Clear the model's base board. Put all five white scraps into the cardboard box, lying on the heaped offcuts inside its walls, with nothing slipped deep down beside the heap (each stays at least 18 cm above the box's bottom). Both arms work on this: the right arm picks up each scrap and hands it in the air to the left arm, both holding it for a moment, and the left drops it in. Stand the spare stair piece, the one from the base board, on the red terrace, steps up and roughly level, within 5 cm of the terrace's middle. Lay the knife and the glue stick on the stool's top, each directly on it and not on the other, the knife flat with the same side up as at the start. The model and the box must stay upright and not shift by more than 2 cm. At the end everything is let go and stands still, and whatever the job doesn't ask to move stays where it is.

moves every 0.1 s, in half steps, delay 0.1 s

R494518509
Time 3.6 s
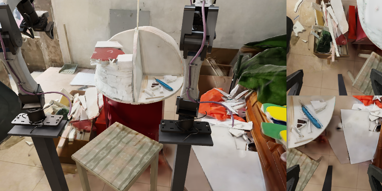C531 R556566471499590543600503496090 L377567494499589546600503497090

R488536518
R482558530500492500500
R478564542503486498500
R478564549508484497500
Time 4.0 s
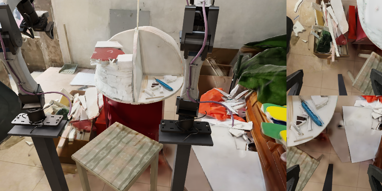C531 R553574473497592540600504498090 L377567494499589546600503497090

R479566554509478496486
R480568558511472495486
R478570559511468495493
R479548551512474496500
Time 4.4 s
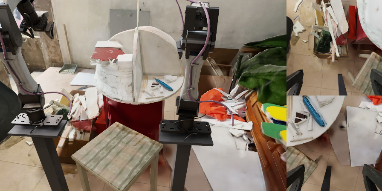C531 R551587478494592539600502509076 L377567494499589546600503497090

R477548550512472499493
R475552552513470498493
R469568553509466499500
R473554541507472500500
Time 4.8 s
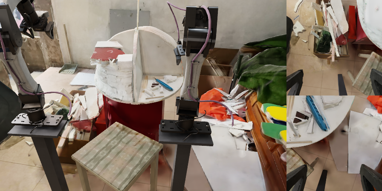C531 R550597483491591540598501521070 L377567494499589546600503497090

R472552544510472500493
R470554545513470501493
R466570548512466499500
R470556541510470500500
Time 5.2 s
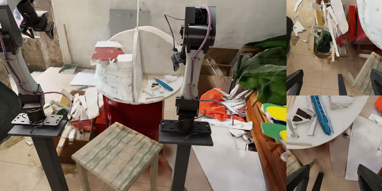C531 R548608488486591539594500533063 L377567494499589546600503497090

R471552542511470502487
R469552546513468501487
R464568547511466502493
R468558535508472501500
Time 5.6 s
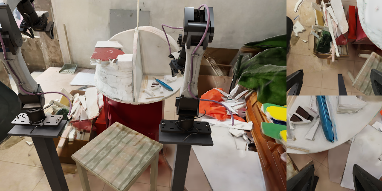C531 R546618494482590539589498545050 L377567494499589546600503497090

R469548536510476503500
R469536539511480502500
R469540539510480503500
R471538532507482503500
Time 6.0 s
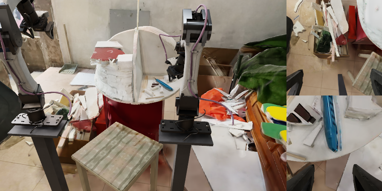C531 R543626498479590539585497553050 L377567494499589546600503497090

R476530529507486503500
R480518524507488503500
R480512524507490503500
R480510521505492504500
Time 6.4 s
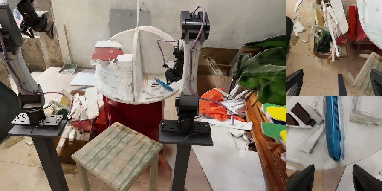C531 R542631501478589539583496556050 L377567494499589546600503497090

R480510521505494504500
R482508523503494505500
R483508524503494505500
R483506524503496505500
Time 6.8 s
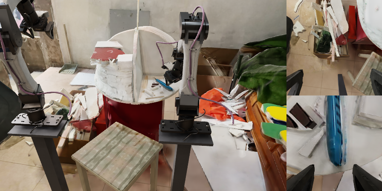C531 R541633502477589539582496557050 L377567494499589546600503497090

R484502519505496504500
R486498515503496505500
R488496514503496505500
R488496511502496503500
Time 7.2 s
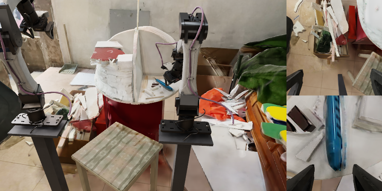C531 R541634503477589539582496557050 L377567494499589546600503497090

R488498511
R490498507
R492500506
R497498502
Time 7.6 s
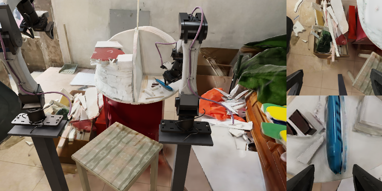C531 R540634505476589540581496558050 L377567494499589546600503497090

hold
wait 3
R499510506
R500522510500496500500
R499532513
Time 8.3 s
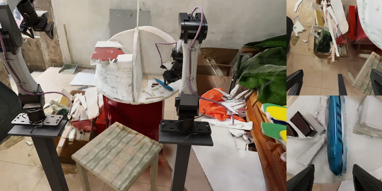C531 R539635506475588540581497559050 L377567494499589546600503497090

R500532510
R501520509
R501514509
R501514509
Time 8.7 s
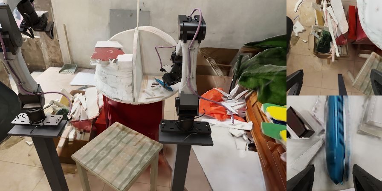C531 R539639507474589539580497560050 L377567494499589546600503497090

R501516509
R502518506
R502518506
R502514506
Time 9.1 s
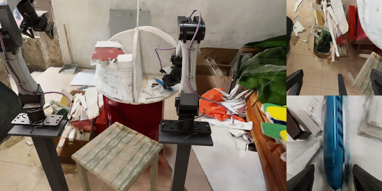C531 R539642508474588539580497560050 L377567494499589546600503497090

R502510503
R501504502
hold
hold
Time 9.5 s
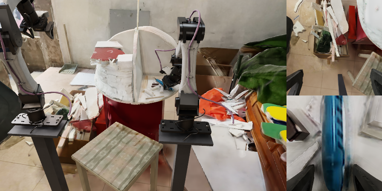C531 R539643508474588539580497560050 L377567494499589546600503497090

hold
hold
R502502499500498500460
R502504499500498500460
R502504499500498500469
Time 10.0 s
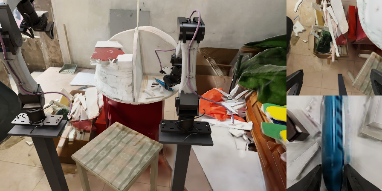C531 R539643508474588539579497561028 L377567494499589546600503497090

R502502499500500500472
R502502499500500500472
R500502497500500500472
R502486503504500499490
R501470509509500499490
R500452507507500500490
R500436503507500500490
R501422477505494497490
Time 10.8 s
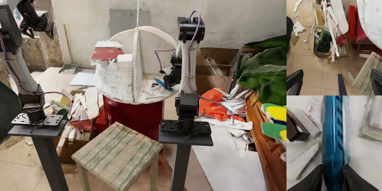C531 R539642508474588539579496561028 L377567494499589546600503497090

R502416454504488495490
R503428442501486494490
R502458416495480493490
R505480402490478492490
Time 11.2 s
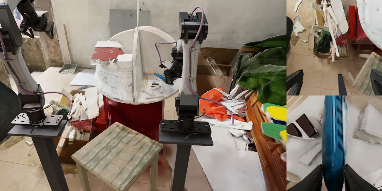C531 R540630503474587541575491566028 L377567494499589546600503497090

R505488389489476491490
R503484417493480493490
R503484420494480492490
R502488416494478492490
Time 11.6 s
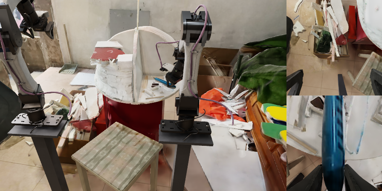C531 R541629491473590535567491574028 L377567494499589546600503497090

R503494396491476491490
R502494416493480493490
R500494417493480493490
R497498412493478493490
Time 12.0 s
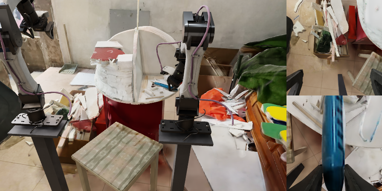C531 R542628480474592530558490581028 L377567494499589546600503497090

R497502395489474491490
R498500413490480492490
R490506416490480492490
R483514409488480489490
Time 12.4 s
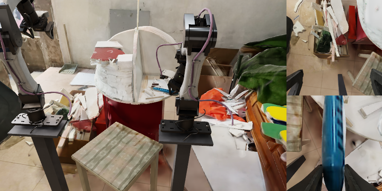C531 R542628470474593525548490587028 L377567494499589546600503497090

R478520396486478488490
R483514417488482489490
R473524433488490489490
R456534448486494488490
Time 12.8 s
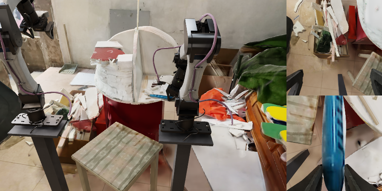C531 R538629459475595519538492592028 L377567494499589546600503497090

R441544446486498488490
R464532466492506489490
R467534484495518489490
R461538496496524491490
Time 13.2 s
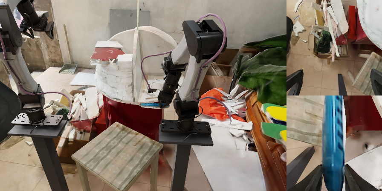C531 R528635454478597511532496595028 L377567494499589546600503497090

R442546497495524493490
R460534499498524494490
R459532504503530498490
R453534506504534499490
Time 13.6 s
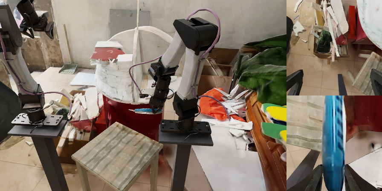C531 R519641452481598509537499593028 L377567494499589546600503497090

R440544501503534500490
R456532504504530499490
R453528506510536503490
R444528507512540506490
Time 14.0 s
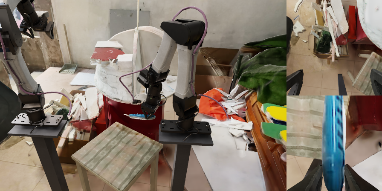C531 R510648449483598508545500589028 L377567494499589546600503497090

R434538500511544509490
R452526504510538508490
R450522508514542510490
R442524504516544513490
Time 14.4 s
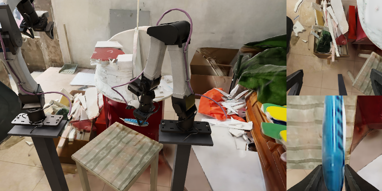C531 R501655444482598511557501582028 L377567494499589546600503497090

R441532495515544511490
R441538485515548514490
R440536488516554516490
R443530491519552516490
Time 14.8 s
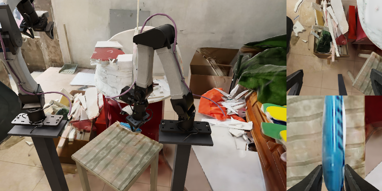C531 R491664437481597516568501573028 L377567494499589546600503497090

R444534490520552518490
R449538489520552518490
R454542486520550518490
R465542492518546515490
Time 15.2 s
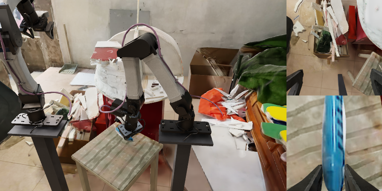C531 R481673430480595524580502560028 L377567494499589546600503497090

R474536501518540515490
R481530508515534511490
R490522510514526510490
R495518513513520505490
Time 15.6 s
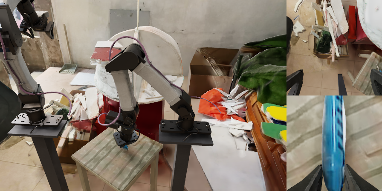C531 R476681427479593529587505549028 L377567494499589546600503497090

R501514516512514504490
R504512517513510501490
R507506517512508499490
R506506515512508499490
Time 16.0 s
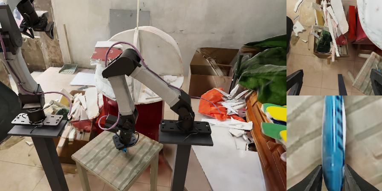C531 R475685427478593530589506546028 L377567494499589546600503497090

R506506515512506499490
R509510516512506499490
R510508515510506498490
R510502515510506498490
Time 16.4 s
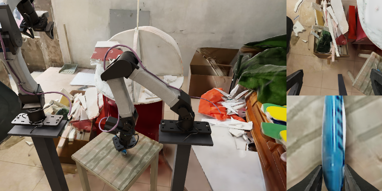C531 R474687427477592531589506546028 L377567494499589546600503497090

R511498512510506498490
R512498511509506496490
R514498510509506496490
R515498511509504496490
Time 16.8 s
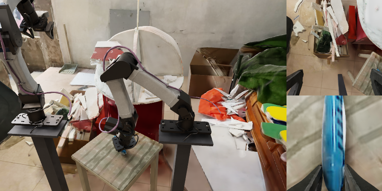C531 R474687427477592532589507545028 L377567494499589546600503497090

R514496510507504495490
R513496508505504497490
R511498505
R508498501
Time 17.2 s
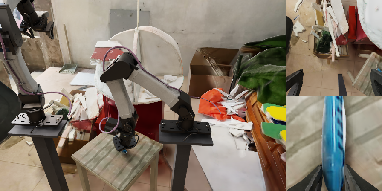C531 R475687428479591535590504544028 L377567494499589546600503497090

R506498501
hold
hold
R496498501
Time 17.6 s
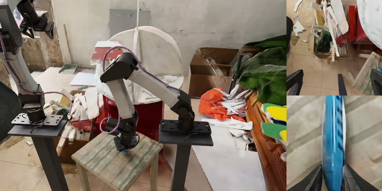C531 R476687429480591535590503543028 L377567494499589546600503497090

R496498501
R496498501
R494498499
R496498501
R496498501
R494498499
R494498499501498502518
R496498501501498502518
R496498501501498502516
R496498501
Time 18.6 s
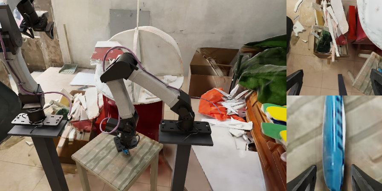C531 R476687428480591535590503543045 L377567494499589546600503497090

R496498501
R496498501
R499482496
R501464492
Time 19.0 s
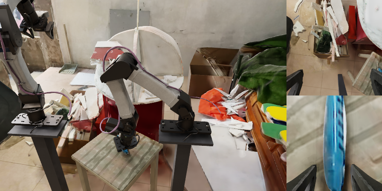C531 R476687429479591535590504544045 L377567494499589546600503497090

R506442488
R511430488499498498500
R527420508497486492500
R546414527494476487500
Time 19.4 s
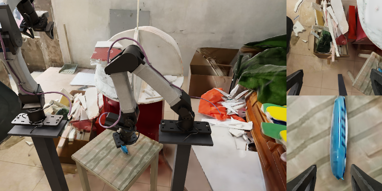C531 R475675427475590535588506547045 L377567494499589546600503497090

R557424543491462484500
R561438552489452481500
R562454547488442479493
R562460540488434479493
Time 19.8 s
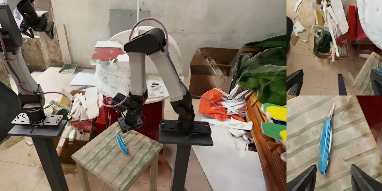C531 R484661439474591531581503558042 L377567494499589546600503497090

R565462533489430481500
R564462529490428485500
R565466523491430487493
R563468517490432490493
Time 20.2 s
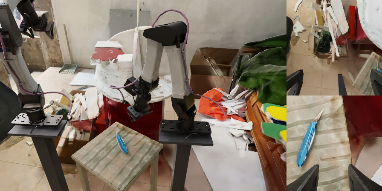C531 R496652452473593526565497576035 L377567494499589546600503497090

R547480501490442492500
R543478502489442495500
R541474513492442499500
R530472515492450503500
